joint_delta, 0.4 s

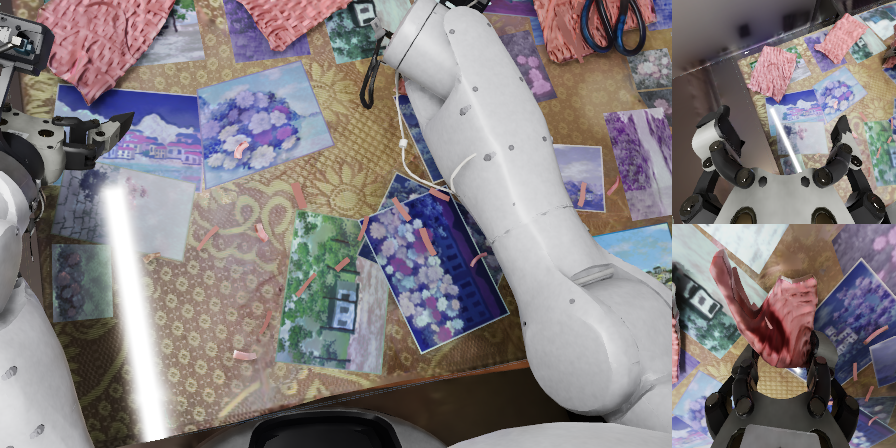R joints -38 -113 90 -37 -99 51 54, 568 -71 21, 35 -21 -91, -53 -85 0, 64. L joints 84 -84 -117 -117 62 -33 -70, 450 351 188, 76 -20 -61, -25 -97 1, 121. Camera 160 210 864, 23 -17 -96, -5 -98 17

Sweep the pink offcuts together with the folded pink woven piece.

R489501480458472503552493
